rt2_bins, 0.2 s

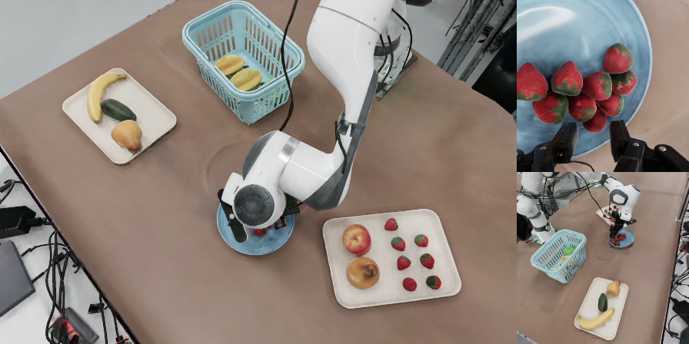R 547 146 43, -37 -22 -90, -29 -90 34, 35. Camera 839 410 966, -31 -34 -89, -74 67 0

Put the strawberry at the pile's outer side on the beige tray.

0 126 127 124 128 127 128 113
